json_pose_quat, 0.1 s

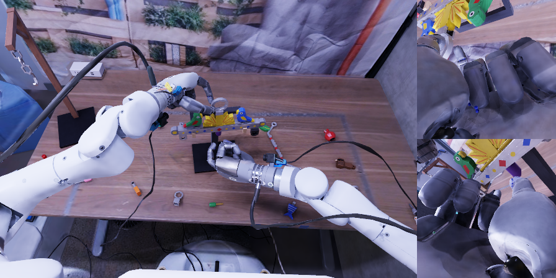R 485 5 218, 94 34 -3, 34 -94 0, 25, tips -49 -147 239, -45 -177 238, -19 -135 143, 4 -133 146, 21 -137 140. L 528 31 338, 5 -46 -88, 98 20 -4, 17, tips -78 152 214, -77 178 215, -35 141 113, -14 141 110, 7 145 107. Camera 30 10 881, 58 4 -81, 6 -100 0
{"right": {"position": [0.485, 0.005, 0.218], "rotation": [0.121, -0.709, -0.123, -0.684], "gripper": 0.025, "thumb": [-0.049, -0.147, 0.239], "index": [-0.045, -0.177, 0.238], "middle": [-0.019, -0.135, 0.143], "ring": [0.004, -0.133, 0.146], "little": [0.021, -0.137, 0.140]}, "left": {"position": [0.528, 0.031, 0.338], "rotation": [0.172, 0.611, 0.754, -0.168], "gripper": 0.017, "thumb": [-0.078, 0.152, 0.214], "index": [-0.077, 0.178, 0.215], "middle": [-0.035, 0.141, 0.113], "ring": [-0.014, 0.141, 0.110], "little": [0.007, 0.145, 0.107]}}

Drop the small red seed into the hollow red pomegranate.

{"right": {"rotation": [0.120, -0.709, -0.123, -0.684], "gripper": 0.027}, "left": {"position": [0.528, 0.036, 0.344], "gripper": 0.024, "thumb": [-0.078, 0.151, 0.215], "index": [-0.078, 0.180, 0.216], "ring": [-0.014, 0.141, 0.109]}}
